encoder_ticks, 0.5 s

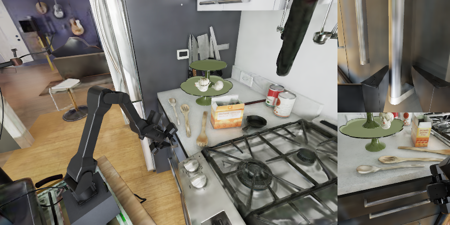R joints 13 127 52 24 19 -62, 447 44 -84, 65 -19 -74, 68 -30 67, 27. Camera 46 -485 544, 51 67 -54, 76 -65 -9
2195,3491,2643,2317,2264,1343,27

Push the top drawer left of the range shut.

2187,3503,2667,2318,2268,1336,27
